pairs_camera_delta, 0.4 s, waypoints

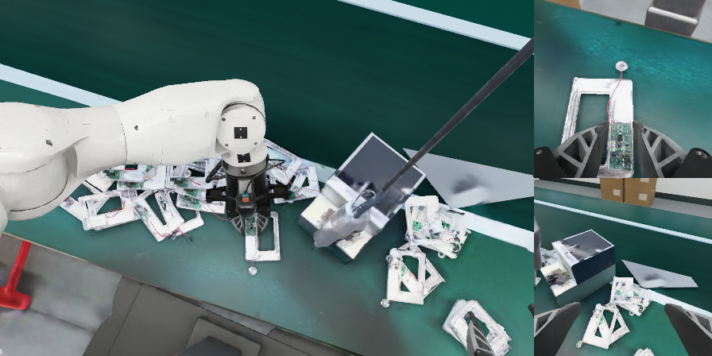R 316 190 575, -10 -64 76, 99 -12 2, 82. L -30 98 825, 2 79 61, -100 4 -2, 23. Camera 832, 0 -28 -96

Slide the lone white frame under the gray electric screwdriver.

R: position x=-70 y=-45 z=+10 rotation rx=+9.3 ry=-12.6 rz=-15.5 | L: position x=+37 y=+30 z=-22 rotation rx=-0.1 ry=-7.6 rz=-26.0 grip=-23
